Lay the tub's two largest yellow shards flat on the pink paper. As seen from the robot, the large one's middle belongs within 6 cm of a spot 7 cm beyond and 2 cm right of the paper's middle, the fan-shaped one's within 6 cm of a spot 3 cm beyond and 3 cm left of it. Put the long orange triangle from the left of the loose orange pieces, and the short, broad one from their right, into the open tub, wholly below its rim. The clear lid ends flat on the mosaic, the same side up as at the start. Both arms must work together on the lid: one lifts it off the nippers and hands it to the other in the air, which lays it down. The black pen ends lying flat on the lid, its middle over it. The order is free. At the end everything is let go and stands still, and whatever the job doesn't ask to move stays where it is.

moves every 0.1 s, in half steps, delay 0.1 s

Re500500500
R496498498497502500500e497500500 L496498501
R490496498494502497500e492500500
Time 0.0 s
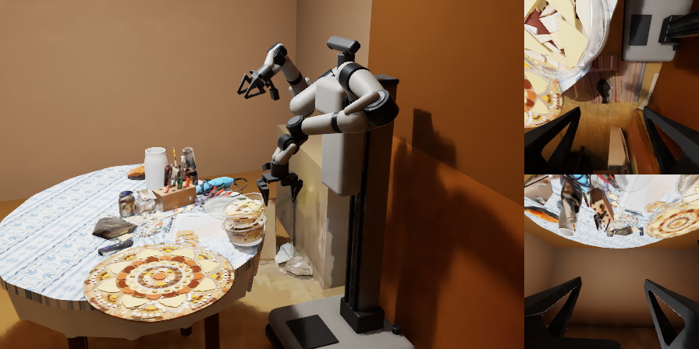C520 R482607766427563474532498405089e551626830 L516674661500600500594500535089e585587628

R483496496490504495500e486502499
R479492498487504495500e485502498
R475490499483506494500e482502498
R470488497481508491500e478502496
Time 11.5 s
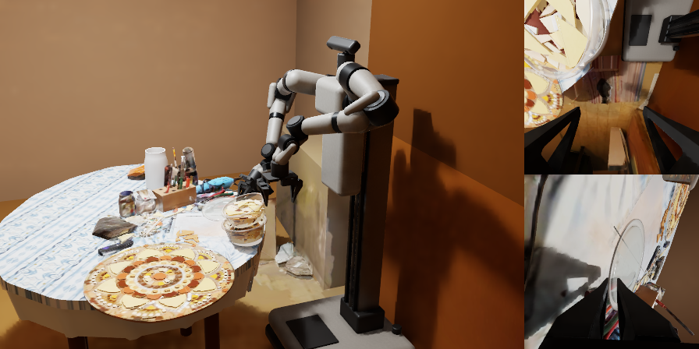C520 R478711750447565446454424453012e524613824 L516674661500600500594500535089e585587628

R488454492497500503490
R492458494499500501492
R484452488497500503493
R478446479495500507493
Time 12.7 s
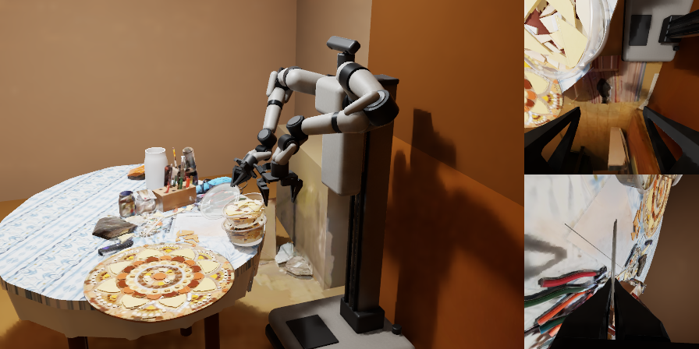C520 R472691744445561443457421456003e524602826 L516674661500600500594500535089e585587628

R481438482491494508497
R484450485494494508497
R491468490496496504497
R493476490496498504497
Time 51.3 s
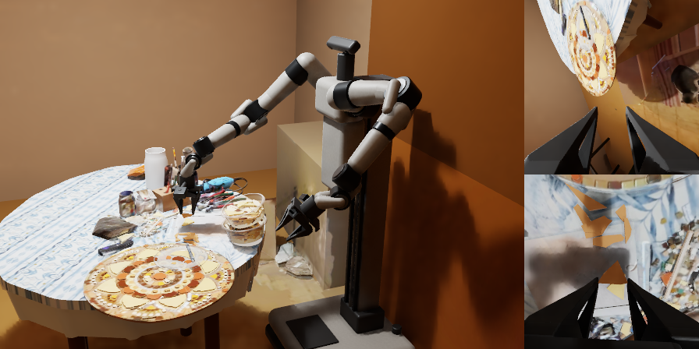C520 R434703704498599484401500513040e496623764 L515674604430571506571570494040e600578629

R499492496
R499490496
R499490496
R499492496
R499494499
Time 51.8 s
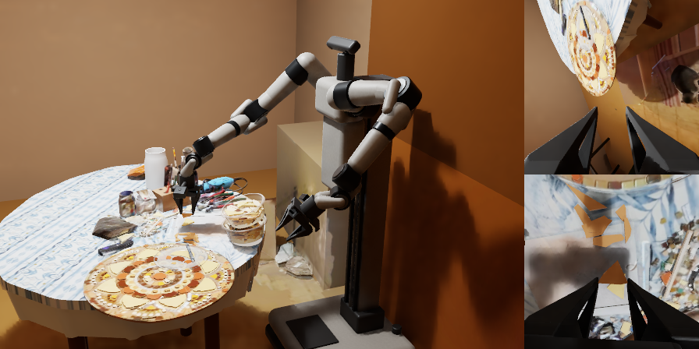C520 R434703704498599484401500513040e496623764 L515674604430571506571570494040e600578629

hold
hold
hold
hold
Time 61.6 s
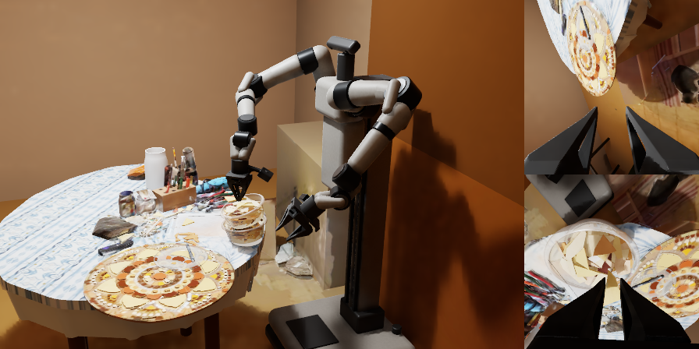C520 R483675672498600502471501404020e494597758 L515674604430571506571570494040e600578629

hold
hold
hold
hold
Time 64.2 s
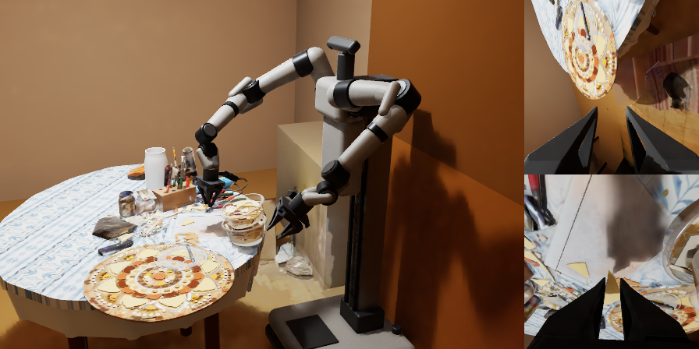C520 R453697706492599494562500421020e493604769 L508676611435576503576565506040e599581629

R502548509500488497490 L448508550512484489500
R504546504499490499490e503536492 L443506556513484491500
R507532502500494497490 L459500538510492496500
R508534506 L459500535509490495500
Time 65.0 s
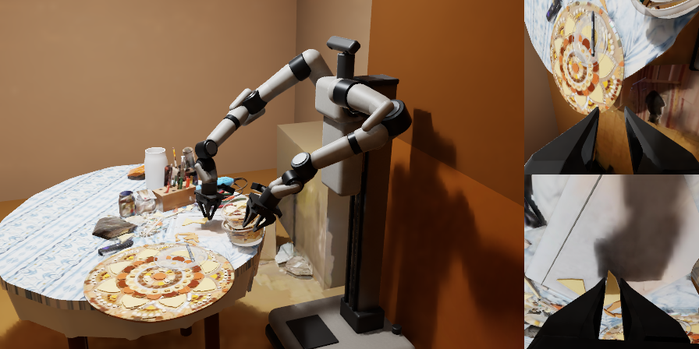C520 R452711710493600494568501427020e494613765 L490680629445583504580552531036e593594626

R503516494 L456510538509484489500e459538500
R503518497 L438508560513484491500e445552502
R507518499 L459502544509492495500
R506516500 L462508535509490495487
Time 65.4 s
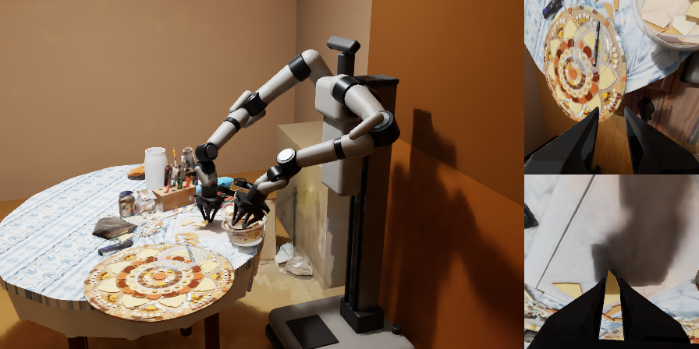C520 R452713709493600494569501427020e495615764 L482682637450586504579545542036e585603626

R504516499 L460518534510484491487
R506518497 L444516554515484489494
R507514499 L459504544512492495500
R506510497499500499514 L459506535509490495500
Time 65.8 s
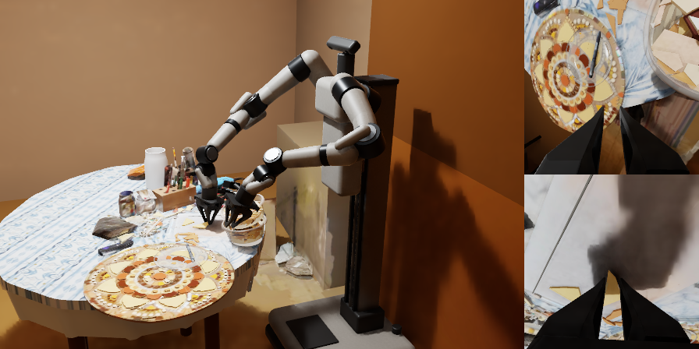C520 R452715709493600494568501427020e495616763 L474686645455589506578536552022e576612628

R504506499499500499514 L458518531509482489500
R504506499499500499511 L445520553515482489500
R507506499 L460506545510492496500
R507496499 L462508535509490495500
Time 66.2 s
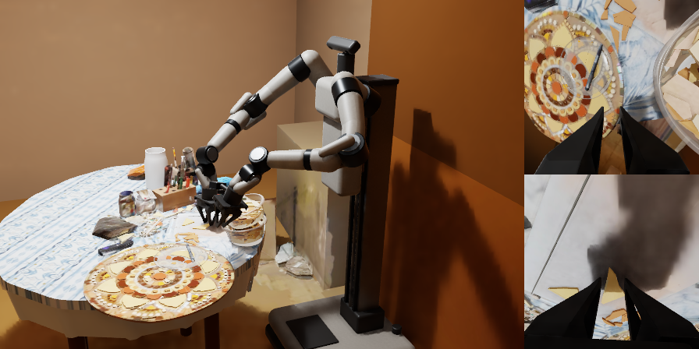C520 R452715709493600494568500427032e495616763 L466689652460591507574527561022e566620632

R504484502 L458520531509484489500
R501474501 L445524553515482489500
R495480507 L460506545510492496500
R499474514 L463506537509490495500
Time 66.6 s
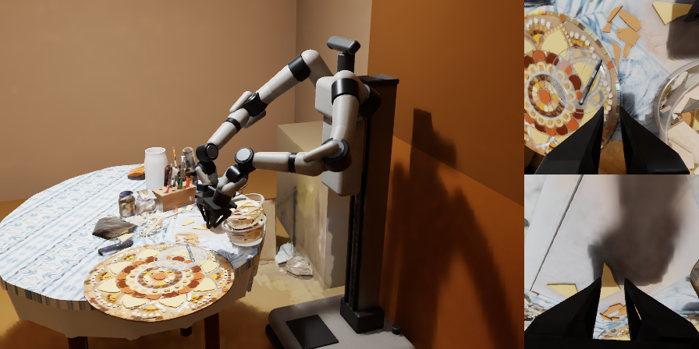C520 R453712708494599492568498427032e495615765 L459694659465593510569518570022e555625639

R506466521 L459518532509484489500
R500454527 L447524552513482488500
R493470522 L461508547510492496500
R498470537 L464506538510492496500
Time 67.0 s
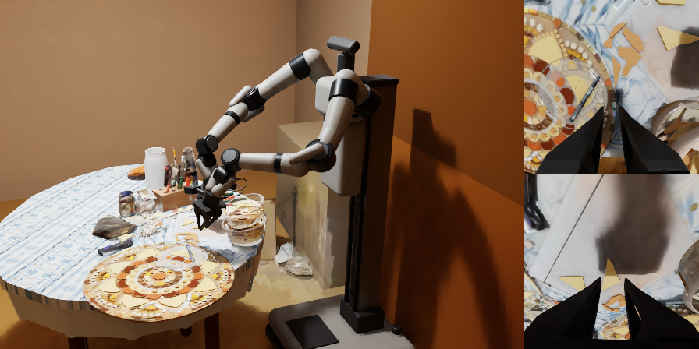C520 R453705710494599492568498427032e494610770 L451698666471595513563509577022e545629648

R509460551 L462518530509484492500
R505452561 L457522539512484489500
R496450566 L464520547509492495500
R504452564 L473520530
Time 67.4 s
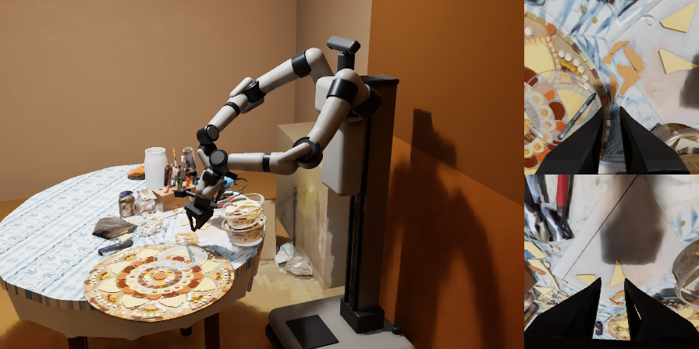C520 R454698718494599492568498427032e494604778 L444702672475595516556501583022e536629658

R507454561 L482524516503498500500
R503450562 L488524505
R506450563 L490522504
R509452560 L493522507
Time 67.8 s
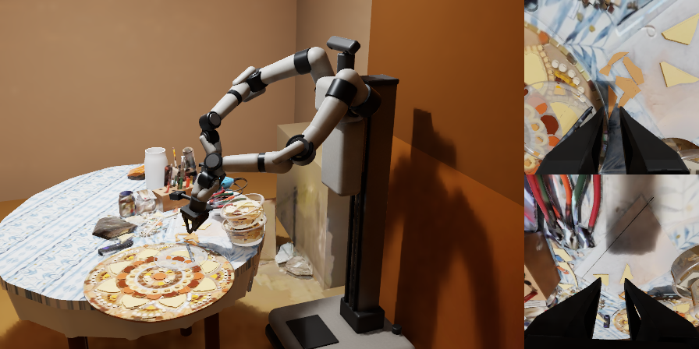C520 R455688729493599492568499427032e497596788 L441706675475595517555500584022e532629664

R509458554 L496516504
R511466544 L499506501
R510472534
R510478529
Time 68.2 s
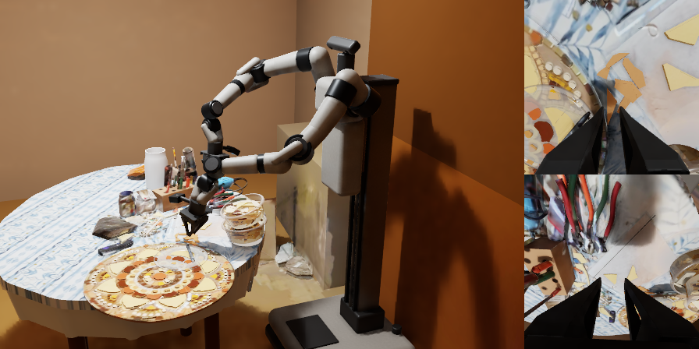C520 R456680738492599493568500427032e500589795 L440709676475595517555499584022e531630666

R509482524
R508488517
R508492514
R509492513
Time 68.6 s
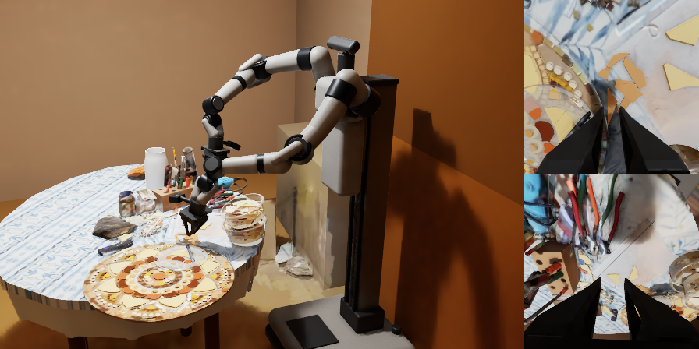C520 R456677741492599493568500427032e502586798 L440709675475595517555500584022e531630666

R508492514
R505492514
R507492513
R507492513
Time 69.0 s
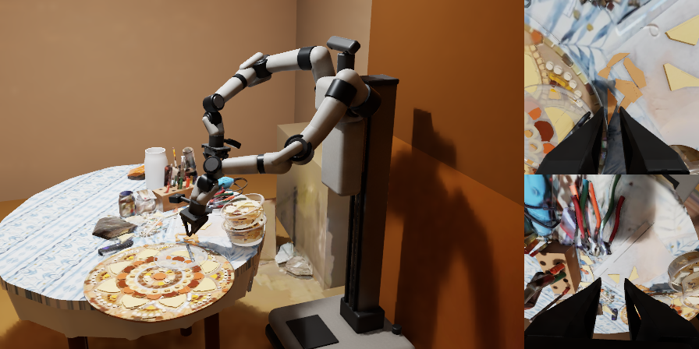C520 R457676743493599492568499426032e503585799 L440709675475595517554500584022e531630666

R505494512
R505498509
R505500506
R505500506
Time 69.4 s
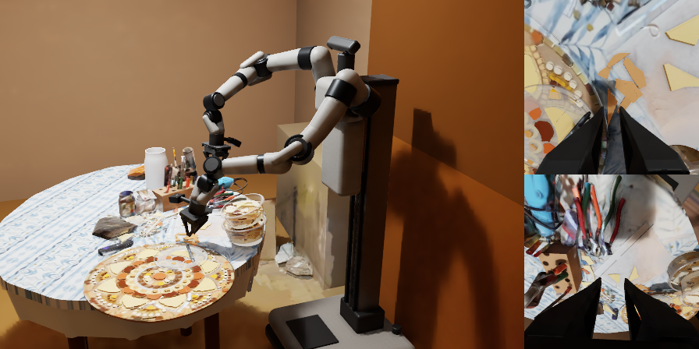C520 R457675744493599492568499426032e504584800 L440709675475595517554500584022e531630666

R505500506
R505500506
R503500503
hold
hold
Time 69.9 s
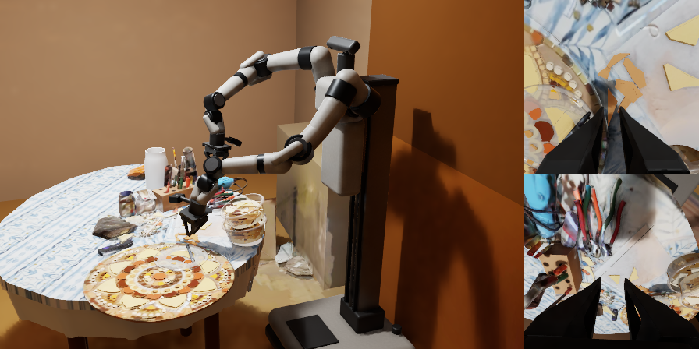C520 R457675744494600493568499427032e504584800 L440709675475595517554500584022e531630666

hold
L499514501
L497528506
L501532507
L502526511
L500514506
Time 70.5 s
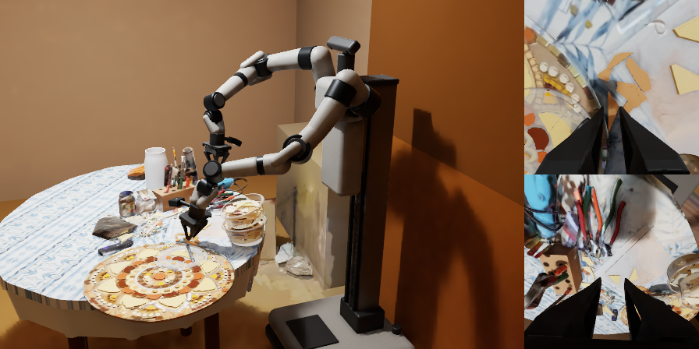C520 R457675744494600493568499427032e504584800 L440713676474595517555500584022e530630668

L498510504
L500510503
L501510501
L500508503
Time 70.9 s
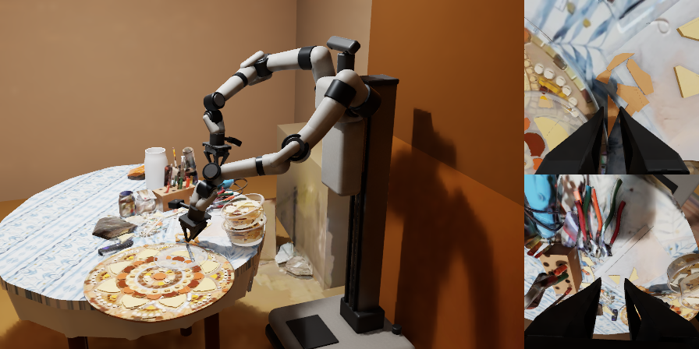C520 R457675744494600493568499427032e504584800 L439714676474595517555500584022e529630670

L503508503
L501508504
L501508504
L501508504
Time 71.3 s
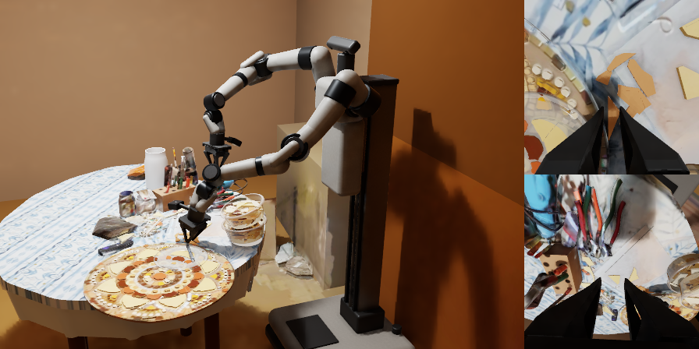C520 R457675744494600493568499427032e504584800 L439715676474595517554500584022e528630671

L503508503
L506508500500500497490
L506506500500500497490
L507508499500500497494
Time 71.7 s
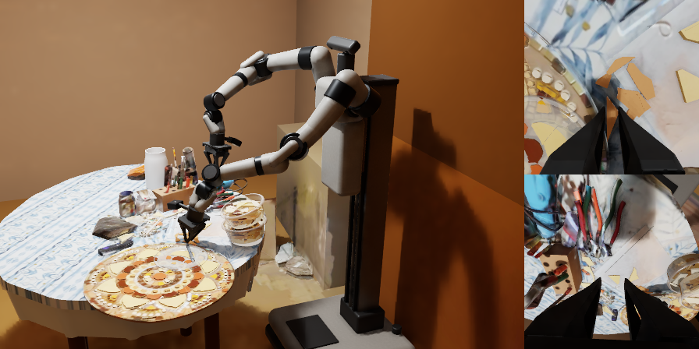C520 R457675744494600493568499427032e504584800 L438715677473595517555500584015e528629672

L509508498
L509508498
L507506499
L507504499
L507502499
L504498499
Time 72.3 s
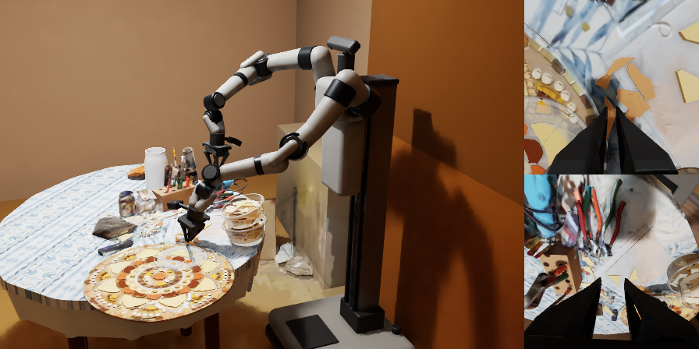C520 R457675744494600493568499427032e504584800 L438715677473595517555500584012e528629672

L504496499
L503484500
L501476499
L496450498
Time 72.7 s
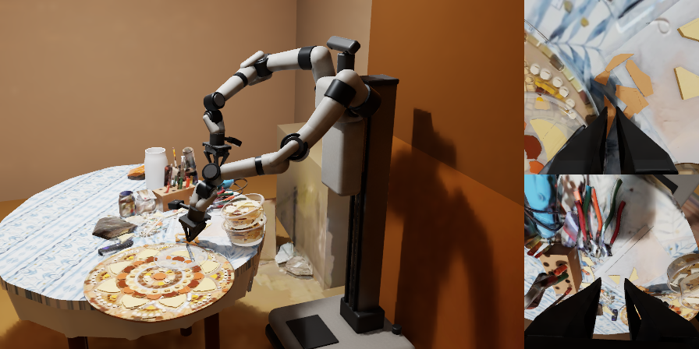C520 R457675744494600493568499427032e504584800 L439715676475595517554499584012e529629671

L496430501
L490430498
L492440497
L499470499
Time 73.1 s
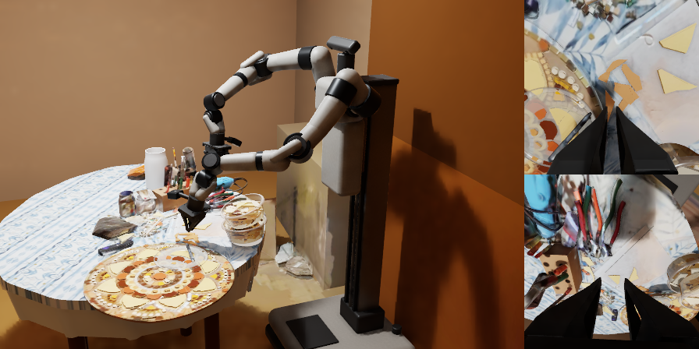C520 R457675744494600493568499427032e504584800 L439704676474595517554499584012e530628666

L499486501
L500494503
L500494503
L500496503
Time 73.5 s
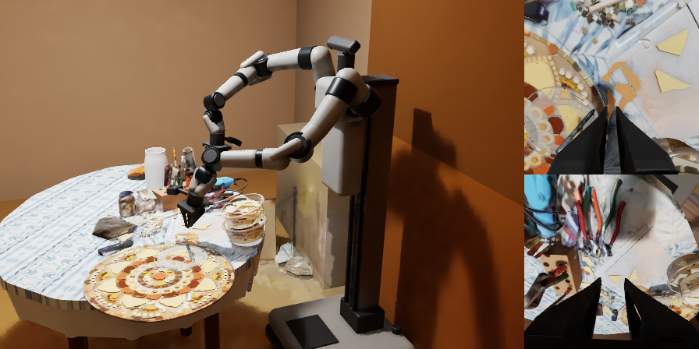C520 R457675744494600493568499427032e504584800 L438702676474595517554500584012e531627665

L498496504
L498496504
L498496504
hold
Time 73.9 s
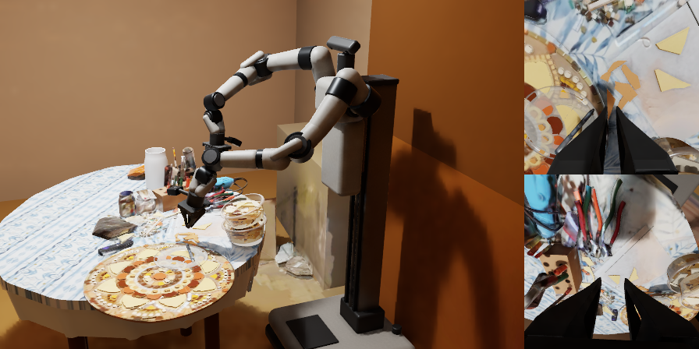C520 R457675744494600493568499427032e504584800 L439702676474595517554500584012e531627665

hold
hold
L503508497500498500513
L506518495500494500513
L506516495500494500508
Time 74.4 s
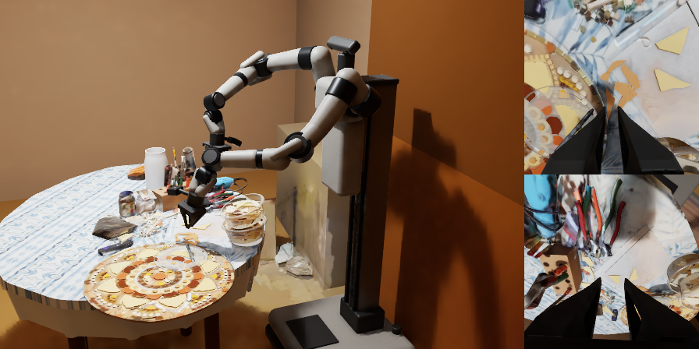C520 R457675744494600493568499427032e504584800 L439702676474595517554500584020e531628665

L506520497
L499516496
L496516493500496503500
L497516494
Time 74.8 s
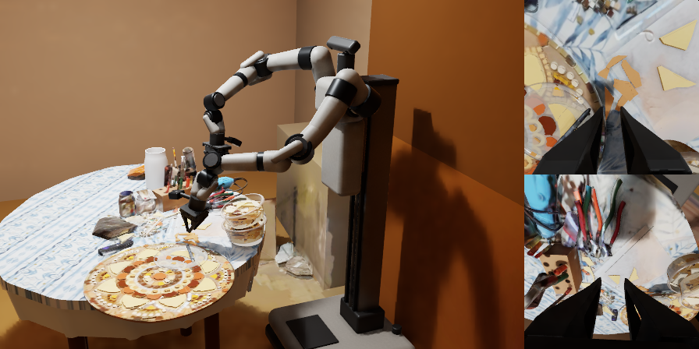C520 R457675744494600493568499427032e504584800 L441706676475595517552499585024e531629665

L497514497
L493510498
L493510498
L492512500
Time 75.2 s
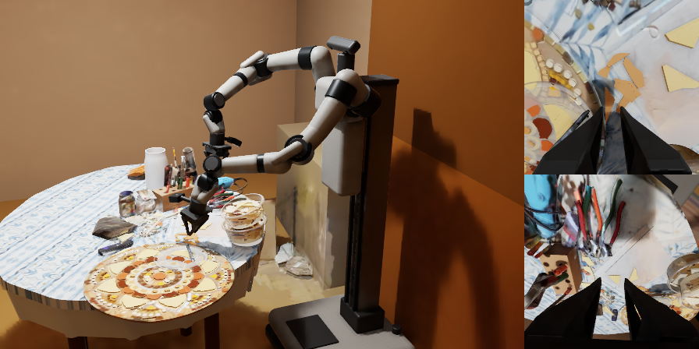C520 R457675744494600493568499427032e504584800 L441708676475595517552499585024e531630666

L493510498
L496506498
L496500498
L494500497
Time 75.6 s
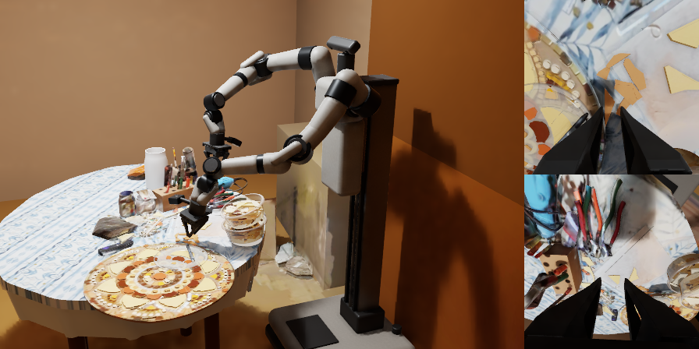C520 R457675744494600493568499427032e504584800 L440710676475595517552499585024e531630667

L496502496
L494500497
hold
hold
hold
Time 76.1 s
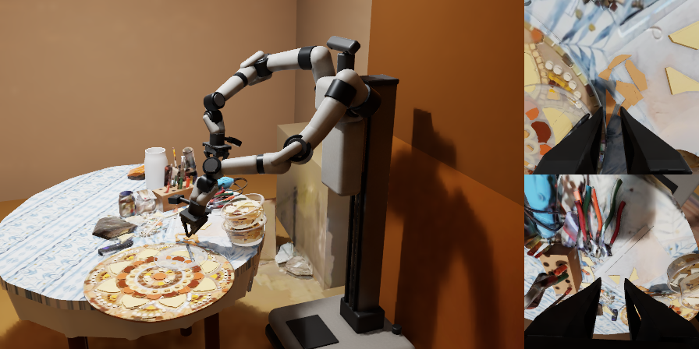C520 R457675744494600493568499427032e504584800 L440710676474595516552499586024e530630668

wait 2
L499510501
L497520503
L500518503
L500514506
L496510504
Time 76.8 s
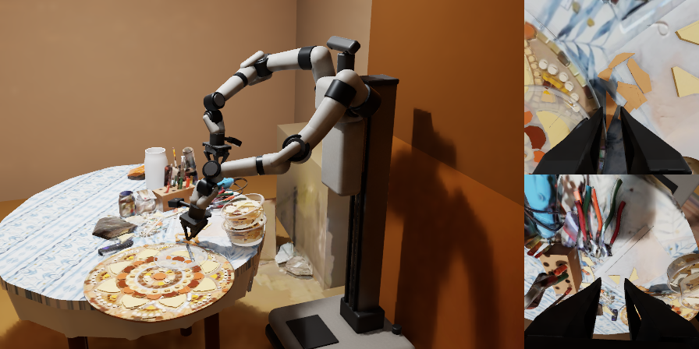C520 R457675744494600493568499427032e504584800 L440713676474595516551499586024e530630669

L497506503
L500504503
L499504501
L499506501
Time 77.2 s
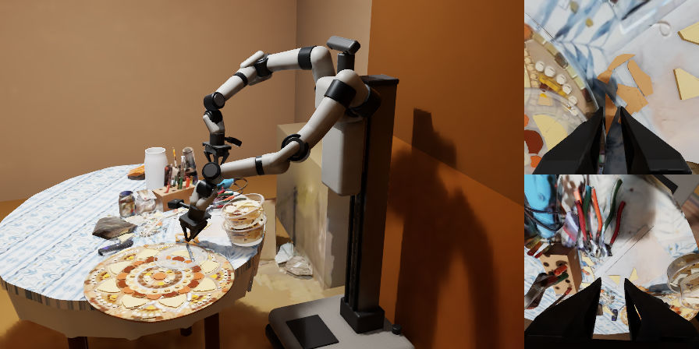C520 R457675744494600493568499427032e504584800 L439714676474595516552500586024e529630671

L499506501
L497504503
L499504501
L499504501
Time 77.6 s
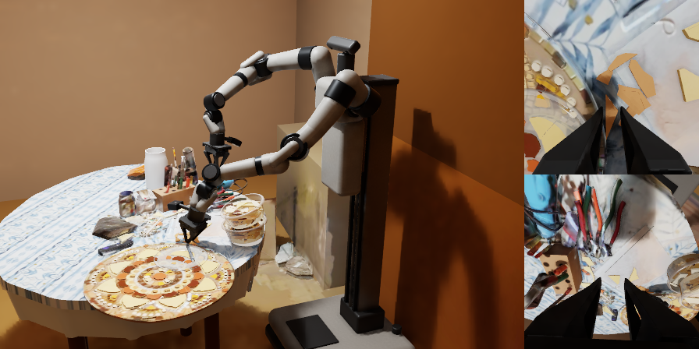C520 R457675744494600493568499427032e504584800 L439716676474595516551500586024e528630672

L499504501
L499504501
hold
hold
